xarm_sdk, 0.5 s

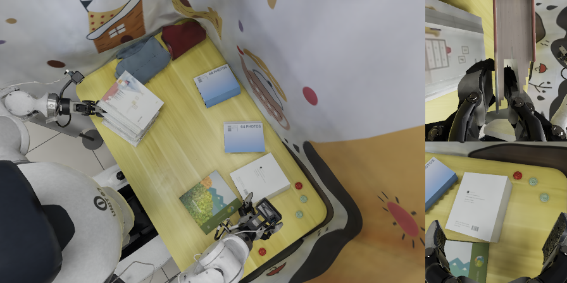R 454 -244 201, 80 13 -59, 16 -99 0, 120. L 178 337 143, 79 -47 -40, 17 -46 87, 7. Camera 348 -95 1086, 9 13 -99, 84 -54 0
right.set_servo_cartesian([454.0, -244.4, 200.6, -179.8, -54.0, 9.0])
right.set_gripper_position(850)
left.set_servo_cartesian([177.6, 336.6, 143.0, 114.9, -16.4, 51.9])
left.set_gripper_position(46)

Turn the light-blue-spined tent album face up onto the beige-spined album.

left.set_servo_cartesian([169.3, 345.6, 120.2, 111.4, -0.2, 59.1])
left.set_gripper_position(0)
